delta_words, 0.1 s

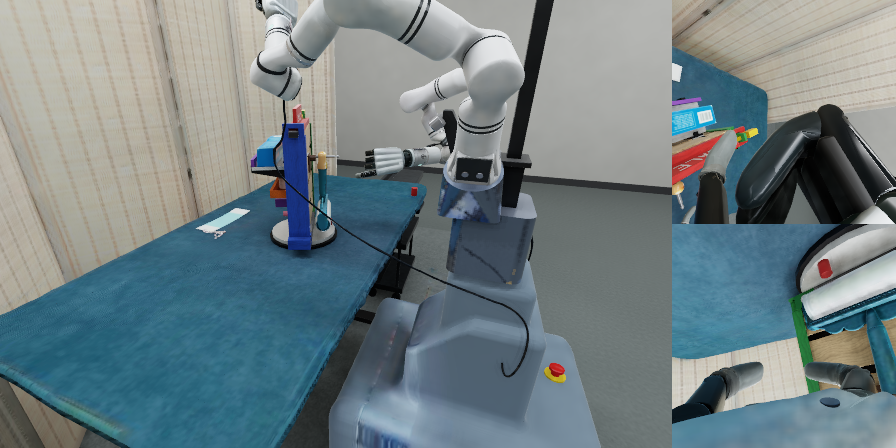R 81 305 1089, -74 55 39, -55 -17 -82, 36, tips -3 92 125, -14 122 151, -15 87 76, -34 79 72, -51 80 66. L -153 -96 986, -24 41 88, 22 -86 47, 88, tips 6 71 142, 17 149 151, 21 87 84, 37 78 73, 54 80 67. Camera 486, 0 40 92, 100 1 0

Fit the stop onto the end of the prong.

R right 18 down 3 away 23 tipnear 3 cw 4 tipright 2 open 7t500500500i500500500 L right 0 open 1t500500500i500499500r500500500
